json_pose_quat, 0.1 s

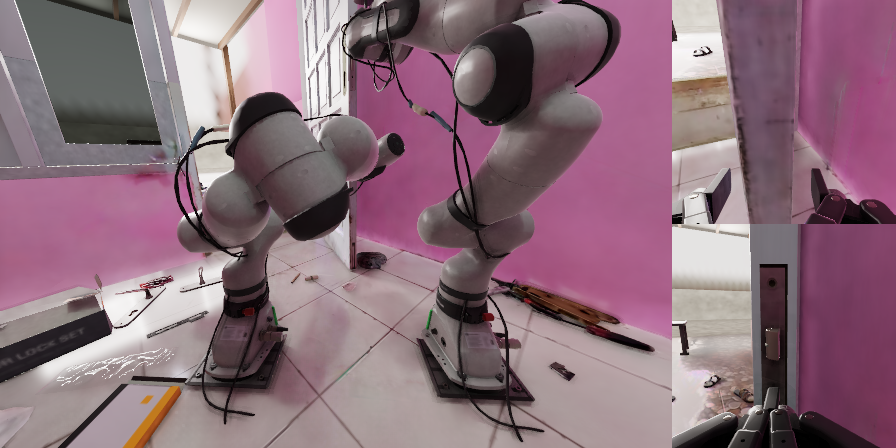R 439 -17 924, 93 37 0, 37 -93 1, 0. L 459 -11 465, 88 35 -31, 37 -93 0, 69. Camera -532 -1 537, 96 7 -28, 6 -100 -2
{"right": {"position": [0.439, -0.017, 0.924], "rotation": [0.133, -0.694, -0.137, -0.694], "gripper": 0.000}, "left": {"position": [0.459, -0.011, 0.465], "rotation": [0.113, -0.794, -0.153, -0.577], "gripper": 0.069}}

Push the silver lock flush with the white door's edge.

{"right": {"position": [0.432, -0.021, 0.924], "rotation": [0.135, -0.694, -0.135, -0.694]}, "left": {"position": [0.450, -0.011, 0.463], "rotation": [0.115, -0.794, -0.155, -0.576], "gripper": 0.070}}
